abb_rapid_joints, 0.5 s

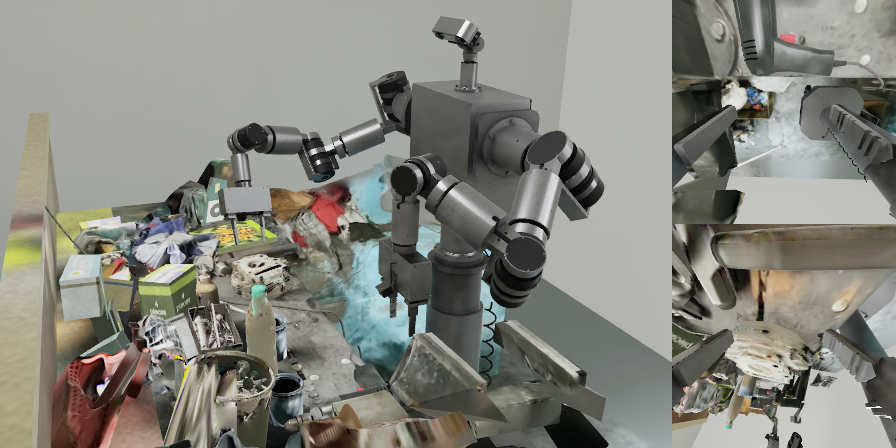R joints 158 -79 44 46 72 -88 -78, 511 -306 93, 2 47 -88, -97 -19 -12, 78. L joints -136 -54 135 -114 -61 116 -59, 381 455 181, 0 2 -100, 2 -100 -2, 78. Camera 940 1617 853, -32 -88 -34, -94 34 0
T_ROB_R: MoveAbsJ [158.2,-79.2,44.5,46.4,71.8,-88.1,-78.0], vmax, fine, tool0;
T_ROB_R: g_MoveTo 77.6;
T_ROB_L: MoveAbsJ [-135.9,-54.2,135.4,-114.4,-61.0,116.0,-58.6], vmax, fine, tool0;
T_ROB_L: g_MoveTo 77.8;

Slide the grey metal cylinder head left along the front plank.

T_ROB_R: MoveAbsJ [159.5,-82.4,44.8,39.9,71.4,-83.7,-74.1], vmax, fine, tool0;
